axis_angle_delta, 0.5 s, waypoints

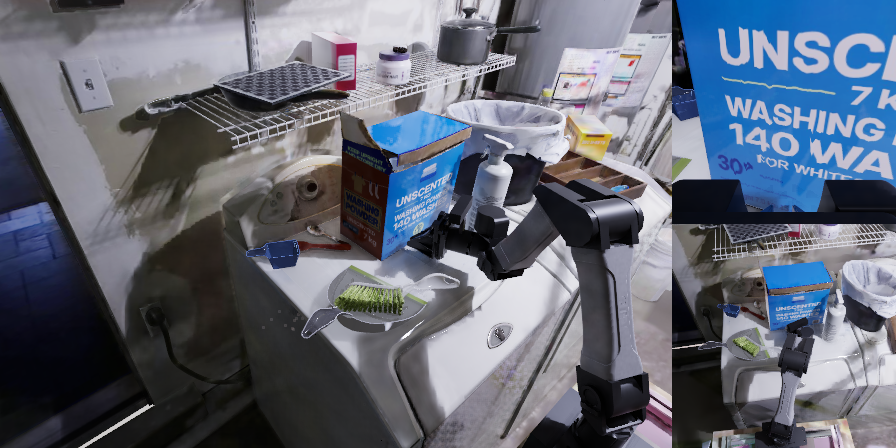R 502 -90 24, 93 35 -8, 35 -94 3, 16. Camera 17 535 610, 65 -50 -57, -61 -79 1

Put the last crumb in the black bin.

position: 0.4 0.1 -2.5; rotation: 0.15 0.88 -0.44 3.4; gripper: 1.7
